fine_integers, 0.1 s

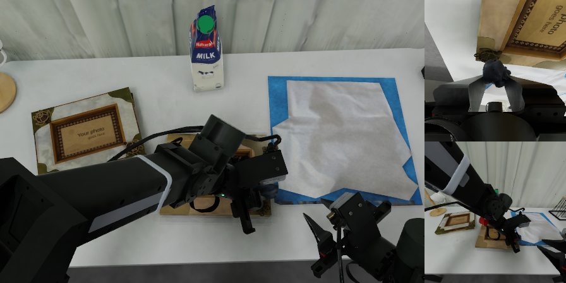R 312 -177 99, 68 55 -48, -63 78 0, 42. L 353 -78 73, 8 -61 -79, 97 22 -7, 26. Camera 152 -5 702, 44 3 -90, 3 -100 -2
31150,-17685,9897,-6997,19747,4152,4191,35274,-7753,7257,15996,20429,-6237,2581

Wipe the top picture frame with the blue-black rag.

31160,-17700,9889,-6998,19736,4135,4199,38155,-5750,6991,15867,20581,-6191,0
